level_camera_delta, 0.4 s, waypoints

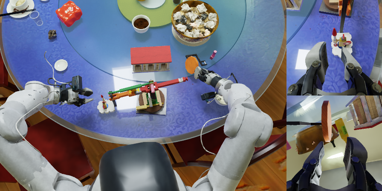R 272 1018 524, -50 47 73, -86 -39 -33, 37. L -252 995 377, 86 48 14, 17 -1 -99, 24. Camera 1139, -1 93 36, 100 1 0

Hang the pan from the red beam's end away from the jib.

R514499515501500500498 L500500500500500500501
